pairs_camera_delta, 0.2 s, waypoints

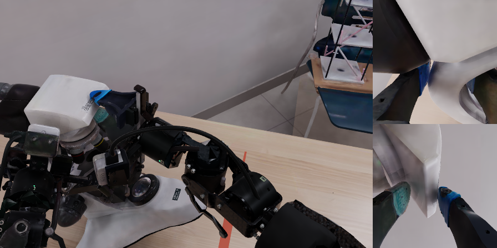R -138 -30 611, -84 -46 30, 8 -65 -76, 27. L -240 27 681, -13 -60 79, 94 18 29, 30. Camera 798, 0 -65 -76

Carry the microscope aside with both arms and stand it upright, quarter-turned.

R: position x=-5 y=+1 z=-2 rotation rx=+0.1 ry=-0.4 rz=-0.4 grip=-27 | L: position x=-5 y=-5 z=-2 rotation rx=+0.9 ry=+0.5 rz=+2.3 grip=-30
